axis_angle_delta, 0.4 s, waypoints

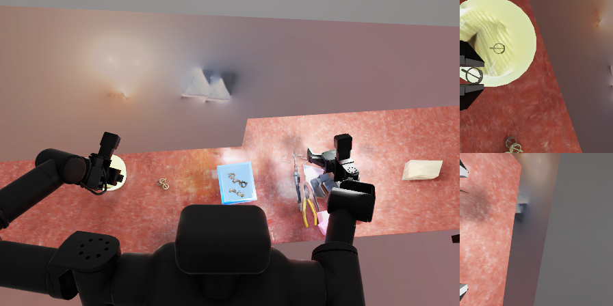R 470 -329 139, 80 21 -57, 27 -96 2, 107. L 329 383 102, 21 -1 -98, -22 -98 -3, 21. Camera 1 -10 1259, 35 0 -94, 4 -100 1

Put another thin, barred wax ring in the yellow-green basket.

left position: 1.3 5.2 -3.3; rotation: 0.46 -0.37 0.81 1.0; gripper: 1.1
